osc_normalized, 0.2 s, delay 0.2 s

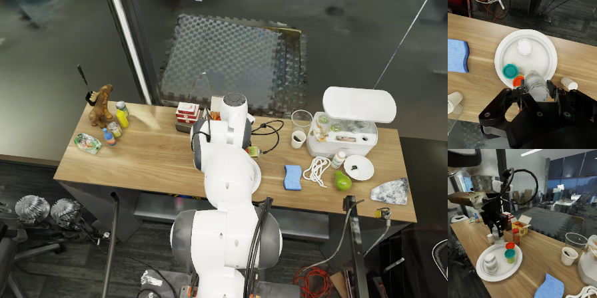R 614 49 149, -1 -1 -100, -19 98 -1, 46. Camera 5 -3 1198, 52 7 -85, 14 -99 0

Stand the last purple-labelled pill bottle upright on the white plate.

[-0.015, 0.012, -0.114, 0.001, -0.007, 0.008, 0.84]
